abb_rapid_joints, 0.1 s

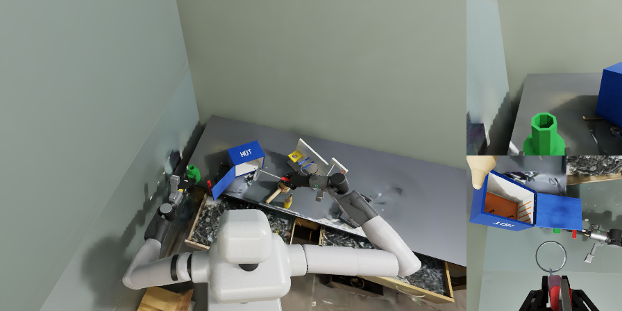R joints 69 99 -69 -119 -109 -23 -44, 378 -210 310, 42 75 -51, -87 49 0, 18. L joints -2 51 24 -92 -48 -1 -4, 544 280 100, 91 -33 -26, -35 -94 0, 57. Camera -161 42 1340, 56 -2 -83, -6 -100 -2
T_ROB_R: MoveAbsJ [68.9,99.2,-68.5,-119.2,-109.0,-22.7,-44.1], vmax, fine, tool0;
T_ROB_R: g_MoveTo 17.9;
T_ROB_L: MoveAbsJ [-1.6,51.2,23.9,-92.4,-47.8,-0.9,-3.6], vmax, fine, tool0;
T_ROB_L: g_MoveTo 57.1;

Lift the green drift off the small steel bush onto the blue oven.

T_ROB_R: g_MoveTo 0.0;
T_ROB_L: MoveAbsJ [-1.7,51.0,24.0,-92.2,-47.7,-1.0,-3.7], vmax, fine, tool0;
T_ROB_L: g_MoveTo 59.2;
